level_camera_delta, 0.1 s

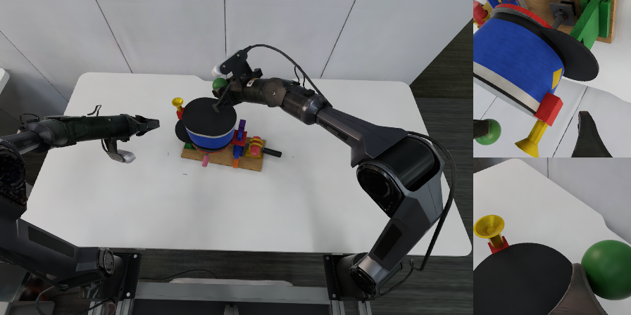R -29 511 468, -59 57 57, 68 -3 73, 43. L -239 584 394, 64 59 49, -77 51 39, 37. Camera 765, 2 90 44, 100 -2 0

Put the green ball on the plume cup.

R469491488499490502457 L500500500500500500499
